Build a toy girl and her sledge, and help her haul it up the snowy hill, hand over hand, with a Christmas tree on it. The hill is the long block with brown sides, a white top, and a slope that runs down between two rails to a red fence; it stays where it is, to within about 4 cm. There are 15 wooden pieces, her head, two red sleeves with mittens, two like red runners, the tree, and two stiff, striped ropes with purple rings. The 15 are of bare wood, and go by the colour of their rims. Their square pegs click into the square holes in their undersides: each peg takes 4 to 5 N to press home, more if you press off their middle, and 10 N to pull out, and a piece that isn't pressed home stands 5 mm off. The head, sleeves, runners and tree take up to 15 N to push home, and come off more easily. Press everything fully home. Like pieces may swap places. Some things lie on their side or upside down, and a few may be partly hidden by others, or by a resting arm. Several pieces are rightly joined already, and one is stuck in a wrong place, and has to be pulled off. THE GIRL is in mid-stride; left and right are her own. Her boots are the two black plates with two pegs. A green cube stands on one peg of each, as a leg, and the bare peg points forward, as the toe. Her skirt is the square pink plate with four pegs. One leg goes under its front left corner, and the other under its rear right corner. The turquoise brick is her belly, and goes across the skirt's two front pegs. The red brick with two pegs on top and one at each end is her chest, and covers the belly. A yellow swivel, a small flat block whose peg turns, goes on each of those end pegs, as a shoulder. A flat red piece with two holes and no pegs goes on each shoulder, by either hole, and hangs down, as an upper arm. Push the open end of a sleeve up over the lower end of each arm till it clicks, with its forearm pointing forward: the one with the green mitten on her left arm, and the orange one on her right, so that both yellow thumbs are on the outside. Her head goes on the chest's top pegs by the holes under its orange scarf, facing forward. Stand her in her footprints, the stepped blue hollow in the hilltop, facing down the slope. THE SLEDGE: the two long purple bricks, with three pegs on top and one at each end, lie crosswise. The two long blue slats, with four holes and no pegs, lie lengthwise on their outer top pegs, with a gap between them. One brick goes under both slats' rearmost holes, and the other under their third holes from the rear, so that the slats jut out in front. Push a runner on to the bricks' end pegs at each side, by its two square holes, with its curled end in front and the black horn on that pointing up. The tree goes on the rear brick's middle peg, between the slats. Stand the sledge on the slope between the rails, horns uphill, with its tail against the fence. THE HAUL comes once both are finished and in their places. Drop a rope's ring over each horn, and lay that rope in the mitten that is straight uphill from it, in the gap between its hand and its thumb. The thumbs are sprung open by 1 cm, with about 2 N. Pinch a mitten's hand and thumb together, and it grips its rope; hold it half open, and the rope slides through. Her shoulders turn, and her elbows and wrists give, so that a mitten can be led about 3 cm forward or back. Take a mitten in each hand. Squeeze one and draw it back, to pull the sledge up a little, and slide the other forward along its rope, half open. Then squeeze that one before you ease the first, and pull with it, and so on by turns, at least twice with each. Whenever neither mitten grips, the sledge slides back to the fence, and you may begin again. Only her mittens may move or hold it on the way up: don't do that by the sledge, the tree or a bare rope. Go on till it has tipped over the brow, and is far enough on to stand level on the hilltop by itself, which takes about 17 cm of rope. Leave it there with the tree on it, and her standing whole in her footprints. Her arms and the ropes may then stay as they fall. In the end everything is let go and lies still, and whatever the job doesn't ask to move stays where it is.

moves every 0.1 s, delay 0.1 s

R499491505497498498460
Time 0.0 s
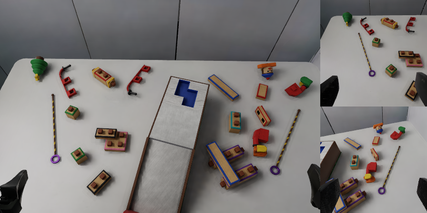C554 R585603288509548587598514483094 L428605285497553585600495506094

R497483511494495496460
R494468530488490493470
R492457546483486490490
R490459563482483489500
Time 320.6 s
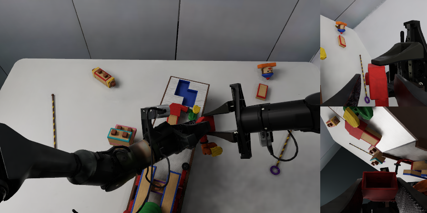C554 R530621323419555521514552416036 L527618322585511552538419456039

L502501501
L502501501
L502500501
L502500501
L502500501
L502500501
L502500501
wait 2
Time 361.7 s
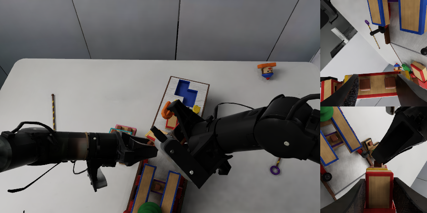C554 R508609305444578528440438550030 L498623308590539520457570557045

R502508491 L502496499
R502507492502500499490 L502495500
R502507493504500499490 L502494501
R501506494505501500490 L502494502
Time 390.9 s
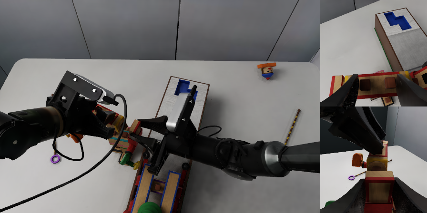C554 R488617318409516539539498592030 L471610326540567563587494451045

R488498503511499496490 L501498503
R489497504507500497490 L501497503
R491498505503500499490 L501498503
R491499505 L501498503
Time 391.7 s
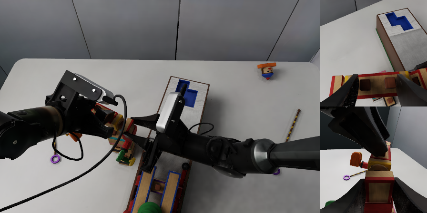C554 R484618320410517540538488592030 L470610327539567563587496450045

R494481495 L503499501
R493479493503500502490 L503498501
R493479494503499503490 L503499501
R493478493504498504490 L502499501
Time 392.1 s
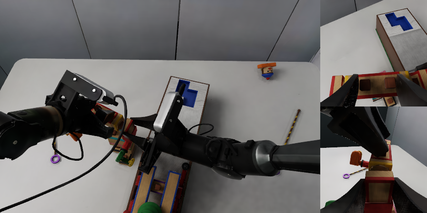C554 R484617320411520542540489591030 L470610327539566563587496450045

R493478494503500503490 L502499501
R492478494503502502490 L502499501
R491478493502503501490 L502499501
R491478493502503501490 L502499501
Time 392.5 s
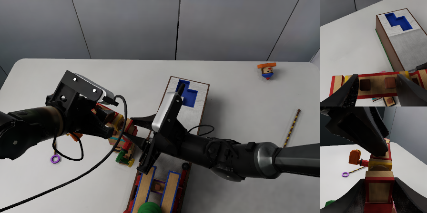C554 R484617319413523544543490590030 L470610327540566563587496450045

R491478494502503501490 L502499501
R491479495502503501490 L502499501
R491480495502503500490 L501499501
R491480496502503500490 L501499501
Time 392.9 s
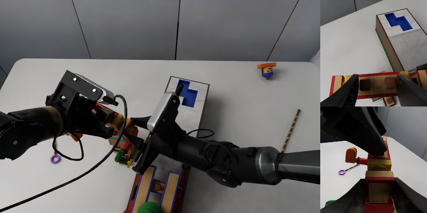C554 R484617319417527549548490587030 L470610327540566563587496450045

R493487498 L501499501
R496494501502500502490 L502499501
R498497501502499502490 L501499501
R501500500501499501490 L501499501
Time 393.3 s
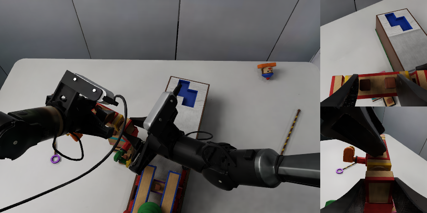C554 R483617320420529552551490585030 L470610327540566563587496450045

L501499501
L501499501
L501499501
L501499501
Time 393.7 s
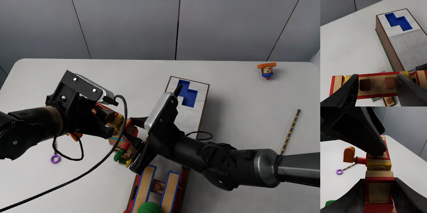C554 R483617320419528551551490586030 L470610327540566563587496450045

L501499501
L501499501
L501499501
hold
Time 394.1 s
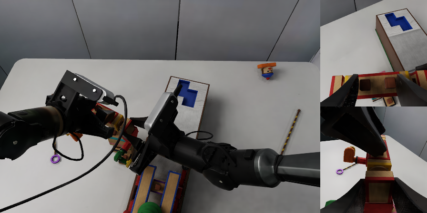C554 R483617320419528551550489586030 L470610327540566563587496450045

L501499501
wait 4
R495498503501500501490 L503499499
R490496506502499502490 L504500497499501499490
R489494506502499502490 L505500497
R489492506502500503490 L507500496499502498490
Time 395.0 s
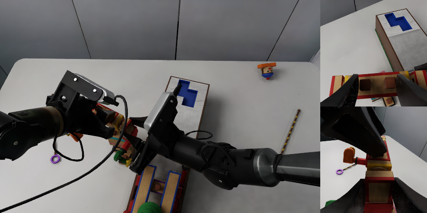C554 R483617320419528551550489586030 L471610327540566563587496450045

R490491505502500503490 L509500494498501497490
R490490505502500503490 L510500493498502497490
R490489505502500504490 L510500493497502497490
R490489505502500504490 L510500493497502497490
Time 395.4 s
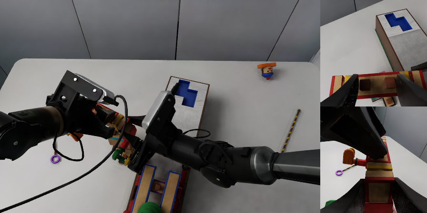C554 R482617321419528551550488586030 L471610327540566563587496450045

R490489505502500504490 L511500493497502497490
R491489504502500504490 L511500493497502497490
R494493503502500503490 L507500495498502498490
R497496502501500501490 L503500498499501499490
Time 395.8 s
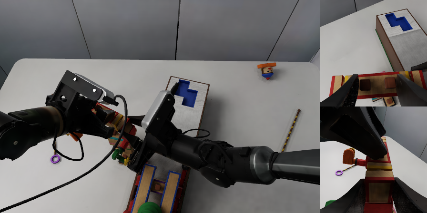C554 R482617321419528551550488586030 L470610327540566564587496450045

R498499501 L501500499500500500490
R500501500500500500490 L499500500500500501490
hold
hold
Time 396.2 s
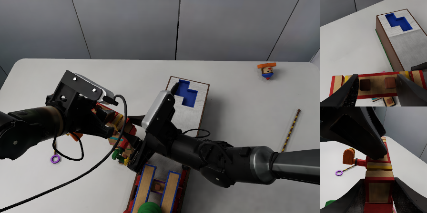C554 R482617321419528551550488586030 L470610327540566564587496450045

hold
hold
R500500500500500500520
R500500500500500500520
R500501500500501500514
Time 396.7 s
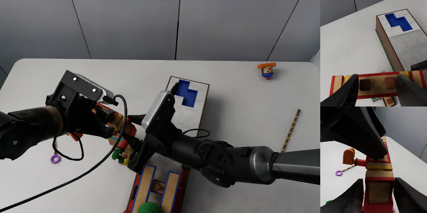C554 R482617321418528551550488586042 L470610327540566564587496450045

R500501500
hold
hold
hold
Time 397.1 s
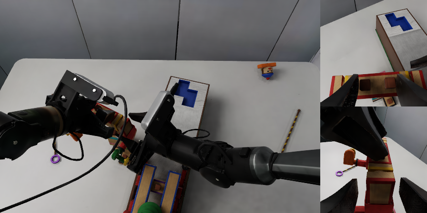C554 R482617320418527551550488586049 L470610327540566564587496450045

hold
hold
hold
hold
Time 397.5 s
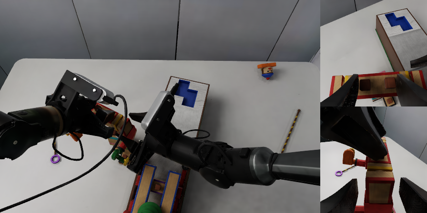C554 R482617320419527551550488586049 L470610327539566563587496450045

R504499498
R508498496
R514496492
R517493491
